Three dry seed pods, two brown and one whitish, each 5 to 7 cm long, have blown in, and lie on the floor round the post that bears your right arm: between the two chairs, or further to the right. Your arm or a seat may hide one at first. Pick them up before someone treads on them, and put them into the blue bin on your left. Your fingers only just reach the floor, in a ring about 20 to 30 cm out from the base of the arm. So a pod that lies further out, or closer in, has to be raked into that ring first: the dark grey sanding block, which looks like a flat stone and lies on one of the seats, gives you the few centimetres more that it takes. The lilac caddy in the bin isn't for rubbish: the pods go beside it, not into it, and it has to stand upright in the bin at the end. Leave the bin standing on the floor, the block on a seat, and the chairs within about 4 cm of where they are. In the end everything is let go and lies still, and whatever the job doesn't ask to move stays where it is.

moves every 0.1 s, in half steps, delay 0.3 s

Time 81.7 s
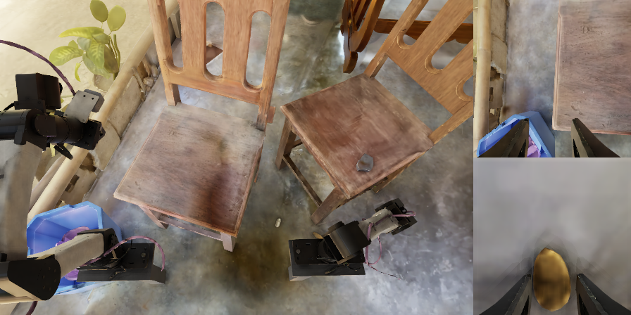C562 R626841313506600501407506464031 L411648350505583555596511474031

hold
hold
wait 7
R498502498
hold
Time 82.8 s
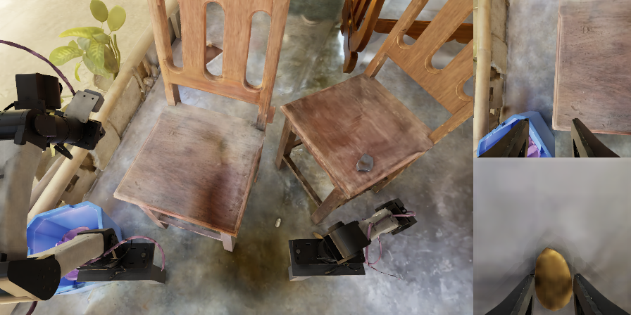C562 R626841313507600501407507464028 L411648350505583555596511474031

R496502498
R494502498
R496502498
R496502498
R496502498
R494502498
R496502498
R494502498
R496502498
R494502498
R496502498
R496502498
R496502498
R496502498
R494502498
R496502498
R496502498
R496502498
R494502498
R494502498
R496502498
hold
hold
hold
hold
R496502498
R496502500500500500495
R496502500500500500495
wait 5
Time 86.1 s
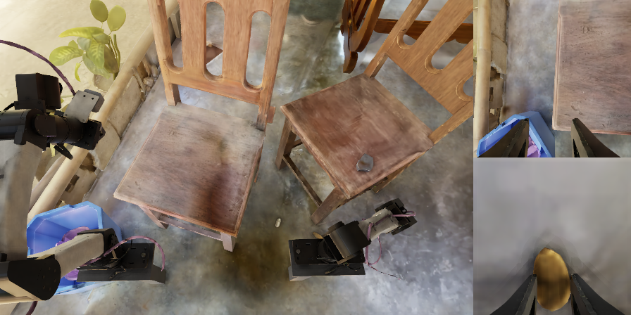C562 R626841313507600501407507464024 L411648350505583555596511474031

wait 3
R500502498500500500526
R500502498500500500526
R498502498500500502515
R494502498
R492502498
R490502497
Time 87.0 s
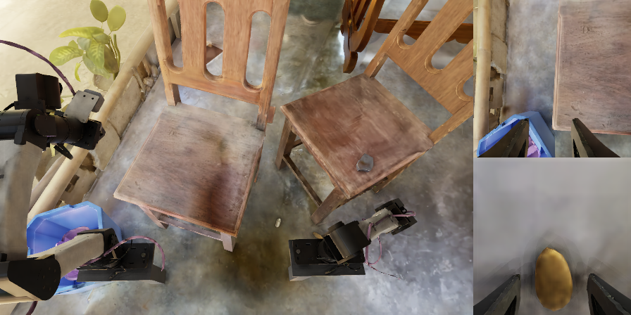C562 R626841313507600501407507464049 L411648350505583555596511474031

R490484497
R490466495498498506500
R500436500498496506500
R533404516500494502500
R594362543505484490536
R654370573511484477536
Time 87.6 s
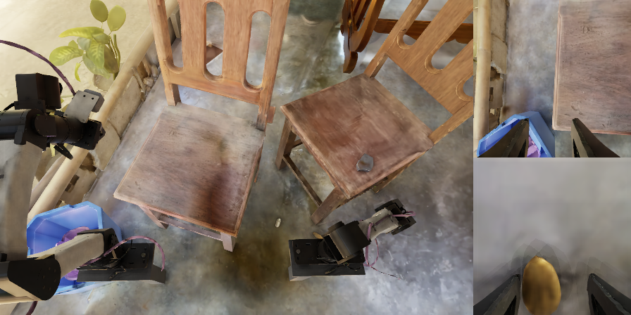C562 R615841308499600497407498464049 L411648350505583555596511474031

R711394598518488463519
R728426605523492455500
R705436594520496459500
R678436582516496465500
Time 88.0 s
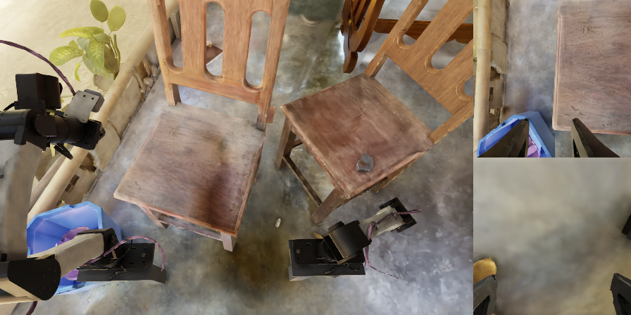C562 R601832301485599491410483460084 L411648350505583555596511474031

R674436580516496467500
R672436580516498467500
R662438575514500469500
R641444566512500473500
